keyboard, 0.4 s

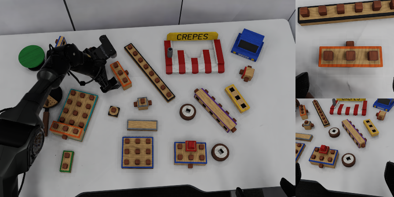R 251 703 92, -22 51 83, 97 9 21, 99. L -121 873 472, 43 87 25, 51 0 -86, 99. Camera 940, 0 92 40, 100 0 0

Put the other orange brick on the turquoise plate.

L> d3 f6 w2
